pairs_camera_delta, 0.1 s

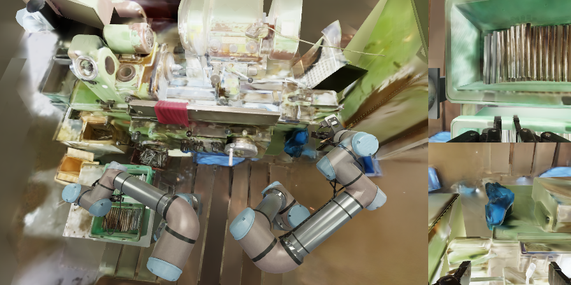R 514 -38 997, 7 -15 99, -99 -9 5, 88. L -506 306 1146, 24 33 91, -96 -2 27, 15. Camera 1363, -5 -32 -95

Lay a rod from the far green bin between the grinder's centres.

L: position x=+6 y=+92 z=-4 rotation rx=+0.0 ry=-3.1 rz=+1.6 grip=+1
